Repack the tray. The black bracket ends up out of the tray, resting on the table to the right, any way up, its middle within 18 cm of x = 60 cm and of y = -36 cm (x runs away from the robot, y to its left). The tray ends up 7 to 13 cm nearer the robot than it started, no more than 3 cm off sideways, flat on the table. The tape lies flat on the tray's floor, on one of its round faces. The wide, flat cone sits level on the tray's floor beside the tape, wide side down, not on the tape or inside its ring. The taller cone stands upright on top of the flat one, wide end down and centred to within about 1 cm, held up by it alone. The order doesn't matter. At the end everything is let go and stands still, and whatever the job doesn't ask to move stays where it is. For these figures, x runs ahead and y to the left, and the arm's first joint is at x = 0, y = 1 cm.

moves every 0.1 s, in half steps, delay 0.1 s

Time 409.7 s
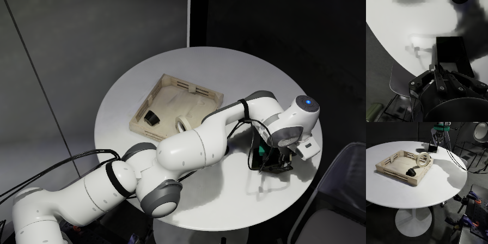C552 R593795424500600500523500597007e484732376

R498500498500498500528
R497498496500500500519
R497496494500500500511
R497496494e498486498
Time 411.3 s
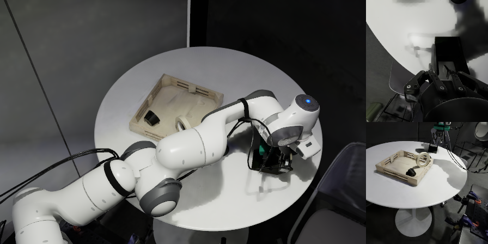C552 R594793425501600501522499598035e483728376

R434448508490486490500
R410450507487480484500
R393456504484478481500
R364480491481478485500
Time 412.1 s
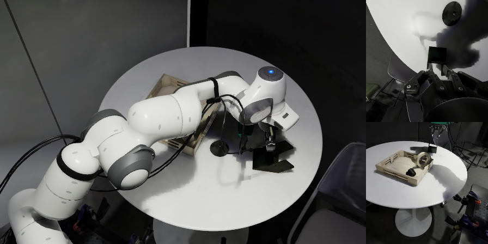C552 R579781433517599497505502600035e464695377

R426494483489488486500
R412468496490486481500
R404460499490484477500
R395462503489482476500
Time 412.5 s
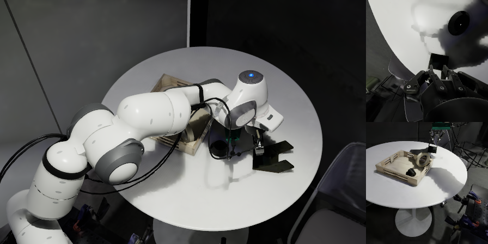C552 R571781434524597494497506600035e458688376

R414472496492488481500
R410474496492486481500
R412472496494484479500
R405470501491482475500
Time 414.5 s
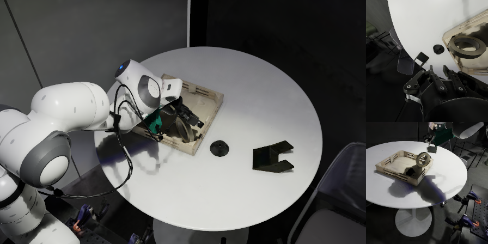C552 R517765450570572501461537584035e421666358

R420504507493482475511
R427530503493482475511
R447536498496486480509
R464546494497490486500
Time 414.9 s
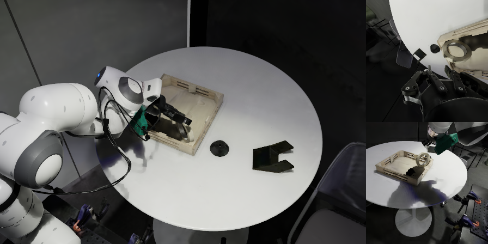C552 R508767453576565505457544579046e418666357

R479546496498494490500
R487548498498496490500
R490546502501496492500
R491540504501496492500
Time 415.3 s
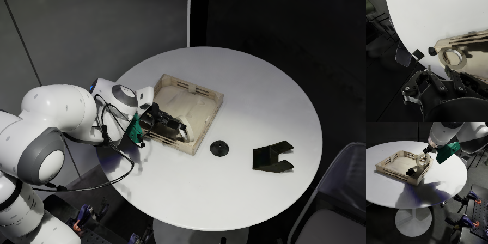C552 R504775452579561507456548576046e419666359

R492530503501498494500
R492522503501498494500
R492518503501498494500
R492516503503498493500
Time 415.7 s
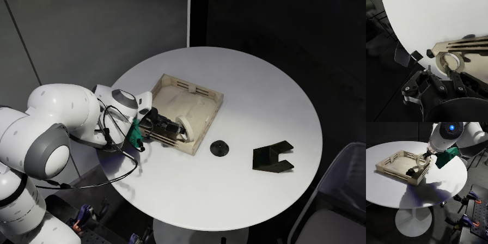C552 R504779452579560507456549575046e420667362

R492516503503498493500
R492518501
R494512501
R494506501
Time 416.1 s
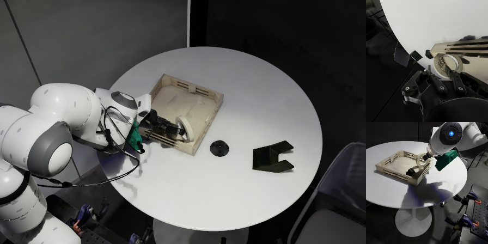C552 R503782452580559508456550575046e421668364

R496502501
R496498501
R496498501
R496498501
R496498501
R496498501
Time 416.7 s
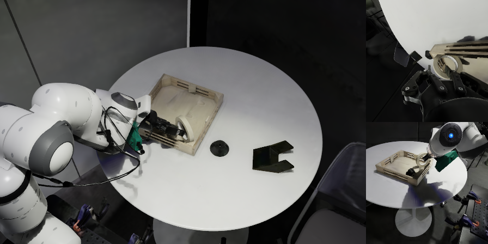C552 R503783452580559508456550575046e421668364

R494498501
R496500499
hold
hold
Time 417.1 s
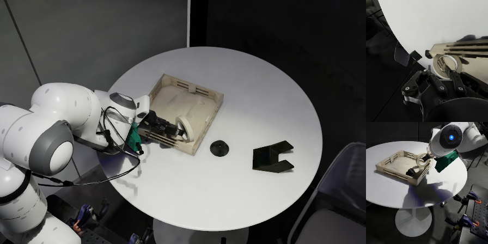C552 R503783453581558509456550575046e421668364

hold
hold
R516512501
R535524502
R556540504
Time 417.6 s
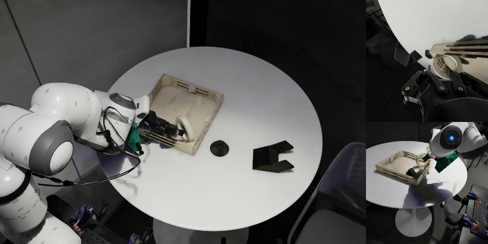C552 R503783453581557509457550575046e422668365

R572550507
R569548512
R558544518
R542532519501498506500
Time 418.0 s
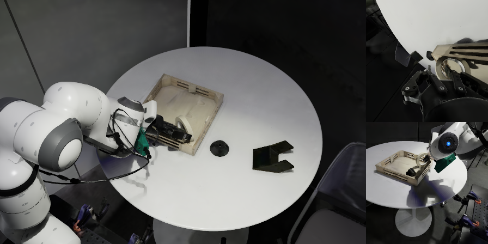C552 R512789452583556508458551575046e426670369

R530524519501498506500
R521516514501498506500
R516510511503498506500
R514508510503498506460
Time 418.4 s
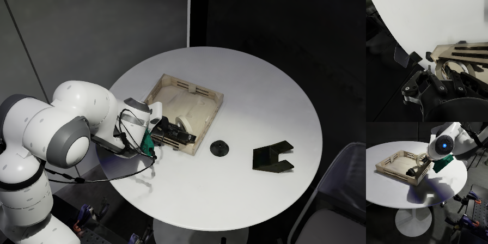C552 R514791453582556507458552575046e428672372

R512506508503498506460
R511506506501498506460
R509508506501498506466
R511506506501498504474
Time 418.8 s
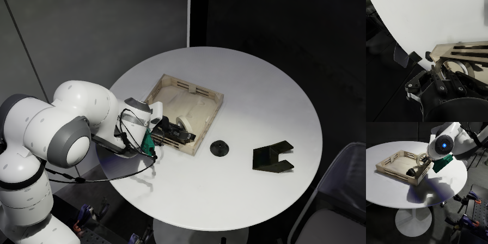C552 R514791453582556508458551575024e428672372

R508512501499498506477
R508514499499498506477
R508514499499498506477
R508514499
R508514499
R508514499
R508514499
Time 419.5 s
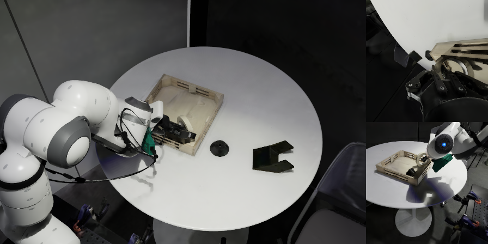C552 R515790454582556508458551575022e429672372

R502506500499500506490
R496498503499500508490
R486486511499506516490
R477474518501512526490
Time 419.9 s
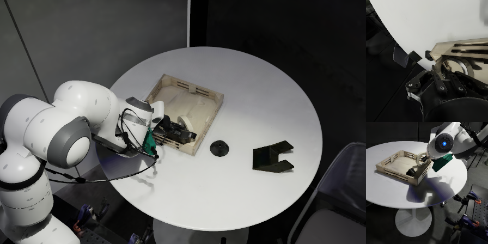C552 R515790454582557508458550576022e429672372

R467466532501518536490
R463458543504520542490
R464460549504522546490
R465468551505522548490
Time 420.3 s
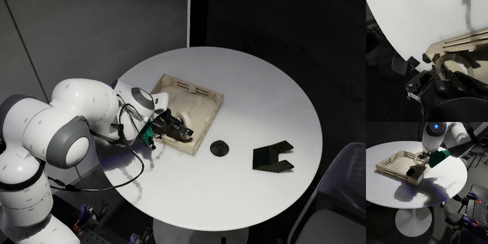C552 R510788458569573500458540582022e428672372

R470486546505524548490
R472500544503524548490
R472514544501526551490
R470522546499526551490
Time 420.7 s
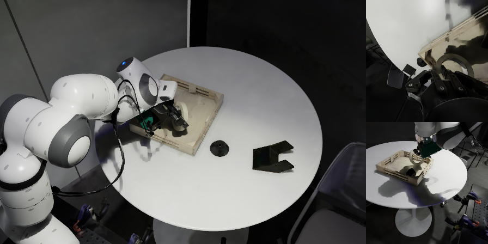C552 R506786463552585496461528588022e429672373

R471524550500526553490
R469524553502524553490
R467522555502524555490
R467522555504524554490
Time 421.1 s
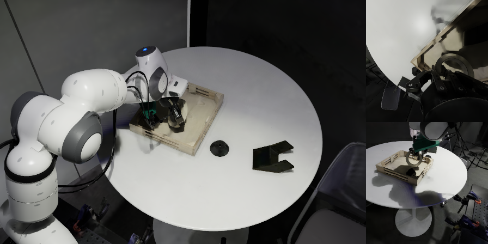C552 R503790468529595492469518593022e434676378

R465520555504524554490
R463518556504524556490
R460516558504524556490
R460514560507524558490
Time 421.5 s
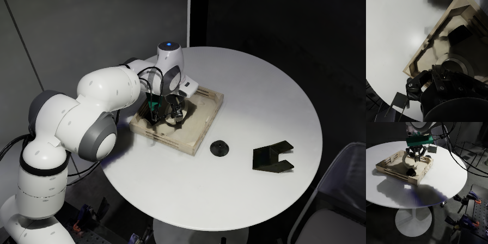C552 R499794474501600491481509598022e442683384

R458514561507524558490
R458514561507524558490
R459512563507524558490
R459510565509524557490
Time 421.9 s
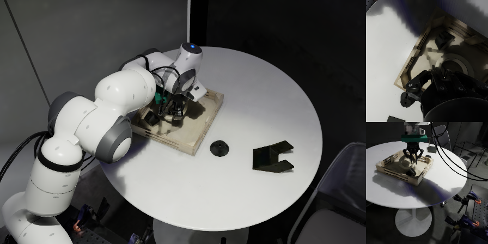C552 R495798480476597495494504600022e450692388

R457508565509526559490
R457506565509526559490
R467498551508520543490
R468496549507518539490
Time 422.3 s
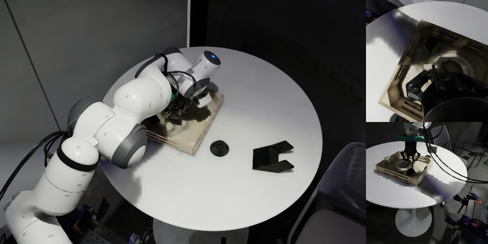C552 R492801485456590501504501600022e457700391

R466492547505518538490
R462486546505518538490
R467488541504516534490
R472492534503512528490
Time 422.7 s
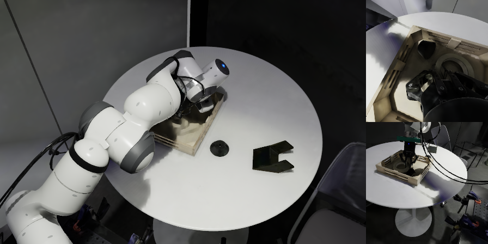C552 R489804489444583507512500599022e462707392

R475492529503510526490
R476488527504508522490
R478488524503506518490
R479488520503504516490
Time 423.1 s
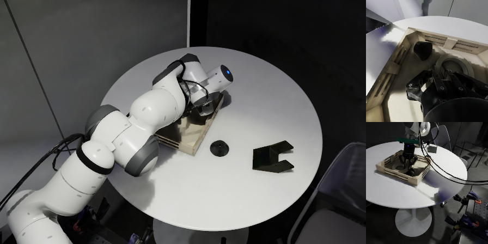C552 R489806491438578510516500599022e465712393

R479488518502504512490
R479488518502502512490
R479488516502502510490
R479488516502502510490
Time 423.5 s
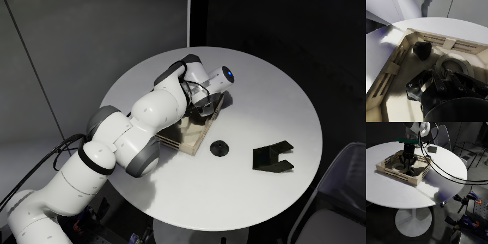C552 R489806492437577511517500599022e465713393

R478488514502502510490
R478488514502502510490
R478488514502502510490
R478488514502502510490
R478488514502502510490
R482488513502502510490
R489488508501502506490
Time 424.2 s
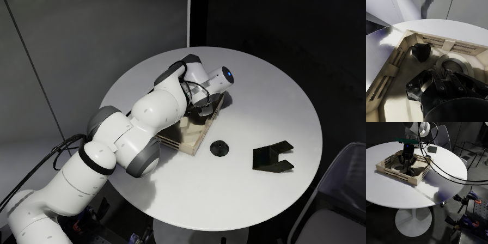C552 R487806493435576512518500598022e465713394

R497490505
R498490502
R500488500
R500490500
R500490500
R500490500
R500490500
R500490500
R500490500
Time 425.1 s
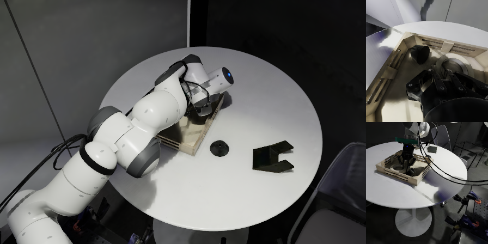C552 R486806494434574512518500598022e465714394

R500492498
R500494498
R500496498
R500496498
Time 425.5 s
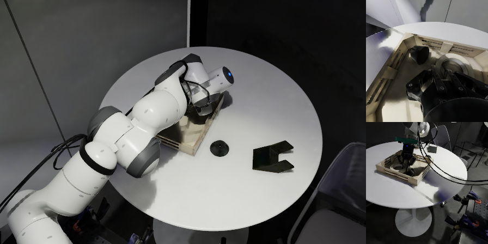C552 R486805494434574513518500598022e465714394

R500496498
R500496498498500500521
R500496498498500500521
R500498498500500500521
R500500498500500500514
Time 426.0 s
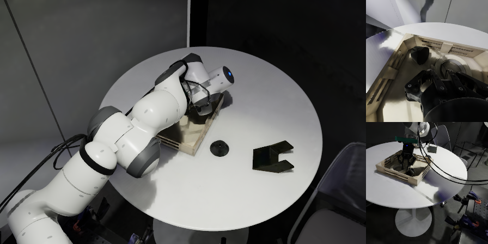C552 R486804494434574512518500598033e465714394

R498502498500500500506
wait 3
R499502496
R499502496
R499502496
R499502496
R503492495
R507480495
R529460480501494494500
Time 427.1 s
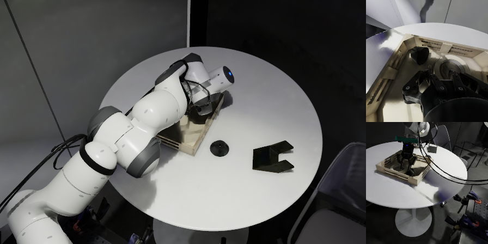C552 R486804494434574513519500598043e466714393

R547438469500490488500
R567434453500486480500
R576442439501480471500
R581454430502476467500
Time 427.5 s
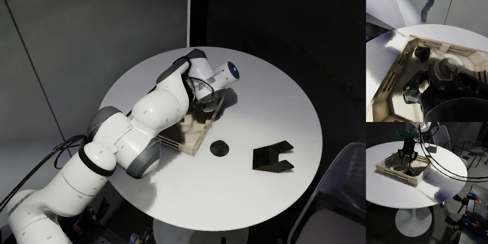C552 R492797491436576512517499599043e466712392

R559472442499480474500
R556478441499480474500
R559480436499478472500
R568478426500474469500
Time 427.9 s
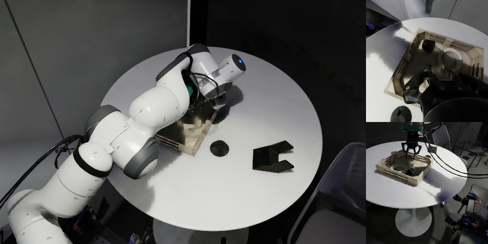C552 R502791485444583509510496599043e465707389

R557480437499478474500
R559476434499478472500
R563474431500478469500
R570472426500476467500
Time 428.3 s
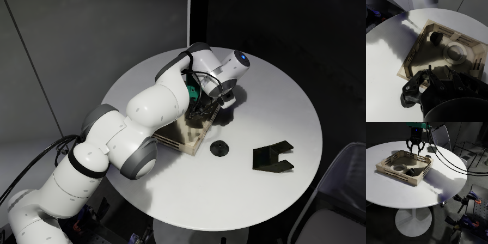C552 R511787476454589505500495600043e464703386

R558478438501478471500
R561478436500478469500
R567482435502476467500
R574482429502474465500
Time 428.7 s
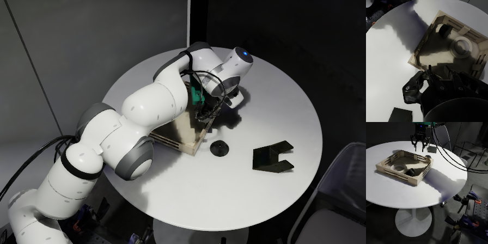C552 R520783469465594502492494599043e462698383

R576502427501472463534
R574522425501472461534
R559532436500474465531
R546550443500476469523
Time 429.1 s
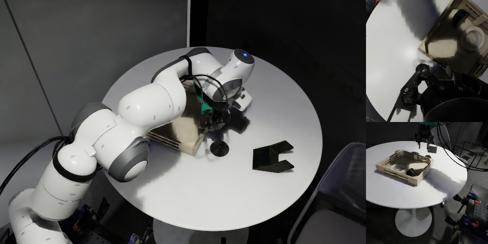C552 R531785461479598501482495598062e461693380

R538556452499476474514
R533556457500478476506
R528548462500480478500
R523534469498482480500
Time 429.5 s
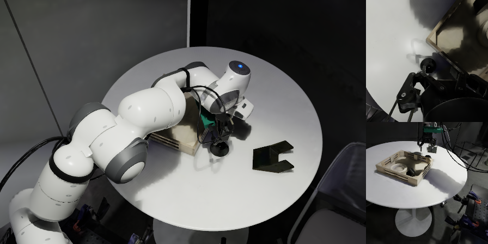C552 R536794456488599501475496597077e460692378

R519524472499484482500
R516516477499484484500
R514512479499486486500
R514508479499486486500
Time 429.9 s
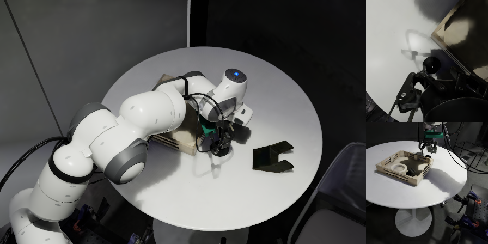C552 R538799454492600501472497596077e460692378

R514508479499486486500
R515508481499486486500
R515508481498486488500
R513504483498488488500
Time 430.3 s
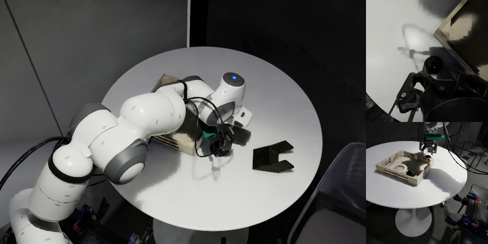C552 R539802453495600501471498596077e460691378

R512498486498488490500
R510494488498490490500
R508492490499490492500
R508492490499490492500
